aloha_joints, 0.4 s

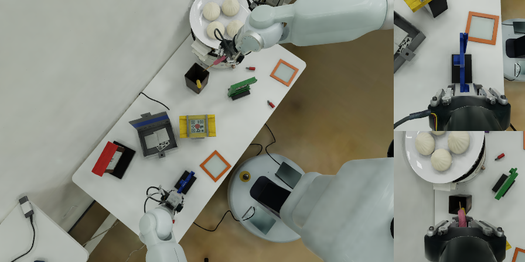R joints 65 53 -103 87 -138 33 51, 608 -216 355, 33 0 -94, -94 2 -33, 16. L joints -32 -27 92 -92 -30 18 52, 443 290 117, 1 -27 -96, -100 -3 0, 41. Camera 434 161 1176, 10 -13 -99, -80 -60 0
[-0.566, -0.465, 1.598, -1.608, -0.517, 0.319, 0.914, 0.45, 1.133, 0.928, -1.794, 1.512, -2.401, 0.574, 0.886, 0.18]

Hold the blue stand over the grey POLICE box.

[-0.637, -0.423, 1.591, -1.635, -0.499, 0.332, 0.993, 0.46, 1.133, 0.928, -1.794, 1.512, -2.401, 0.574, 0.886, 0.00]
